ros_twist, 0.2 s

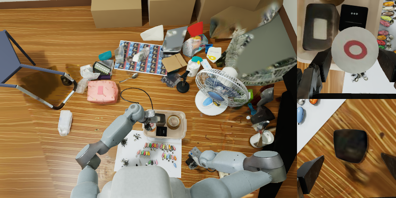R 219 -346 69, 8 7 -99, 65 -76 0, 90. L 467 -62 177, 1 -31 -95, -100 -1 0, 63. Camera 41 -17 1574, 41 -2 -91, -6 -100 0

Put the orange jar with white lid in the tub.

right_twist: {linear: {x: -0.001, y: 0.011, z: -0.042}, angular: {x: 0.00, y: 0.01, z: -0.07}}
right_gripper: {position: 0.089}
left_twist: {linear: {x: 0.000, y: 0.008, z: -0.090}, angular: {x: 0.01, y: -0.01, z: 0.00}}
left_gripper: {position: 0.022}
